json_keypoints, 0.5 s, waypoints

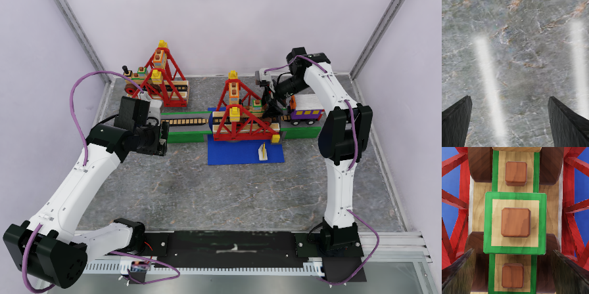R 447 -121 138, -5 78 -62, 100 4 -2, 55. L 269 234 181, 56 -10 -82, -18 -98 0, 55. Camera -110 4 850, 49 3 -87, 1 -100 -3
{"right": {"points": [452.7, -214.4, 212.6, 409.8, -122.2, 138.5, 484.8, -119.2, 136.9]}, "left": {"points": [201.3, 246.0, 279.4, 261.7, 196.8, 180.6, 275.5, 270.7, 180.8]}}

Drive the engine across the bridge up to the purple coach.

{"right": {"points": [450.1, -212.8, 220.0, 409.7, -122.5, 142.5, 484.4, -120.0, 142.5]}, "left": {"points": [202.5, 246.8, 280.4, 262.1, 196.5, 181.7, 276.4, 270.8, 181.5]}}
